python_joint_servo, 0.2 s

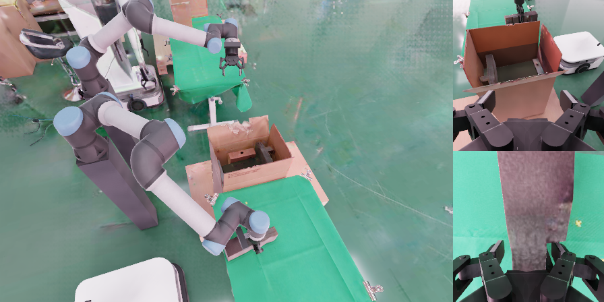R joints -231 -8 41 -123 -90 126, 633 -833 76, 0 0 -100, -5 100 0, 62. L joints -193 -31 49 -106 -140 92, 796 1 403, -20 -74 -65, -97 26 0, 85. Camera 430 -1066 1187, 18 57 -80, 96 -30 0
right.servo_j([-4.038, -0.147, 0.723, -2.149, -1.572, 2.193])
right.gripper.move(0.062)
left.servo_j([-3.374, -0.535, 0.860, -1.859, -2.441, 1.613])
left.gripper.move(0.085)

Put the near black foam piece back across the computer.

right.servo_j([-4.037, -0.145, 0.725, -2.150, -1.572, 2.193])
